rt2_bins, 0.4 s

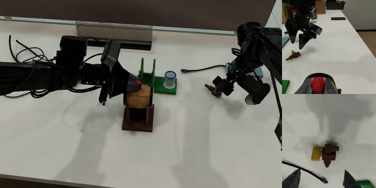R 551 -253 60, 35 16 -93, -76 63 -18, 54. L 427 8 155, 1 -99 -15, -100 -1 0, 17. Camera -37 -53 611, 68 7 -73, 11 -99 0

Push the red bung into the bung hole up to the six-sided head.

0 128 128 128 128 128 128 101 129 128 129 128 129 128 247
